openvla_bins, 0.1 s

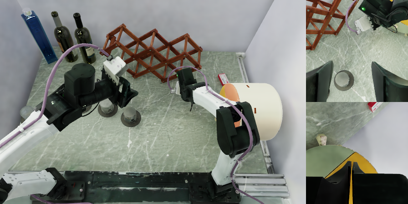R 261 -34 1002, 51 -7 86, 15 -97 -17, 0. L -79 -53 739, 72 -38 58, 65 66 -38, 59. Camera 944, 4 -52 -85

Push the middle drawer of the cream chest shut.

131 128 130 128 128 128 0 128 128 128 128 128 128 175
